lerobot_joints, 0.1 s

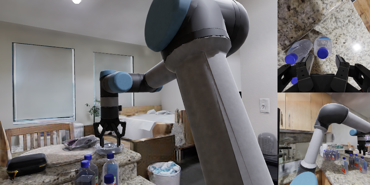R joints -189 -70 83 -103 -90 27, 642 36 222, 0 0 -100, -59 -81 0, 55. Camera -67 396 422, 81 -59 1, -59 -81 -3
{"j1.pos": -188.8, "j2.pos": -69.8, "j3.pos": 82.9, "j4.pos": -103.1, "j5.pos": -89.9, "j6.pos": 27.3, "grip.pos": 65}

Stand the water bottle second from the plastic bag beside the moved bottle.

{"j1.pos": -188.7, "j2.pos": -68.6, "j3.pos": 86.3, "j4.pos": -107.7, "j5.pos": -89.9, "j6.pos": 27.3, "grip.pos": 65}
